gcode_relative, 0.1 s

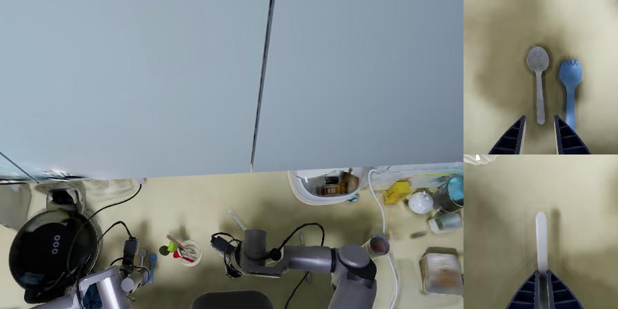R 295 -50 40, 12 21 -97, 82 -58 -2, 7. L 287 281 60, 34 -2 -94, -5 -100 0, 26. Camera 70 -25 1315, 46 -3 -89, -6 -100 0

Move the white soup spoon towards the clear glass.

T1 G91 G1 X-17.9 Y24.6 Z-4.1 A0.3 B-0.1 C8.3 S0.0
T2 G91 G1 X0.0 Y0.0 Z0.0 A0.0 B0.0 C0.0 S25.8
